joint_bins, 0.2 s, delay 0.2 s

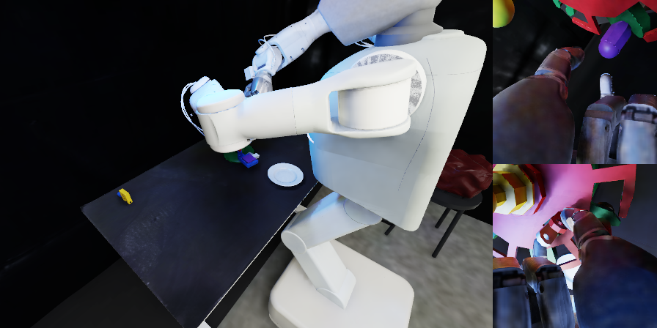R joints 125 -16 -55 80 -138 -57 27, 466 -25 202, 40 30 -86, 57 -82 -1, 33, tips -48 -73 201, -46 -117 202, -26 -75 100, -5 -78 93, 13 -85 83. L joints 83 -30 3 66 -68 6 -3, 603 2 227, 0 -70 -72, 100 0 1, 33, tips -45 75 197, -44 116 197, -25 77 99, -4 79 94, 15 84 84. Camera -80 660 622, 51 -60 -62, -77 -64 0

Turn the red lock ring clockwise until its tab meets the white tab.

128 128 128 129 128 129 128 57 129 127 128 129 131 127 128 128 128 128 128 128 128 128 128 128 128 128 128 128 128 128 92 128 128 128 128 128 128 128 128 128 128 128 128 128 128 128
